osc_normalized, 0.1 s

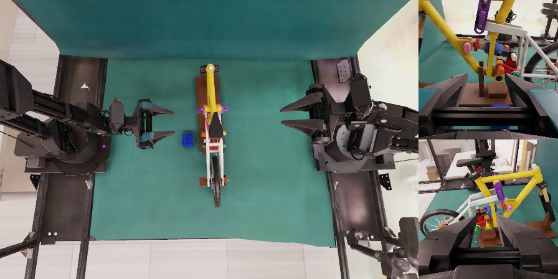R 30 -180 273, 2 99 -17, 100 -3 -6, 26. L 49 131 156, 6 -100 1, -100 -6 0, 52. Camera -150 25 793, 22 -2 -97, 0 -100 2

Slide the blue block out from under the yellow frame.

[0.008, -0.010, -0.006, -0.005, -0.030, -0.003, 0.13, 0.000, 0.000, 0.000, 0.000, 0.000, 0.000, -0.74]
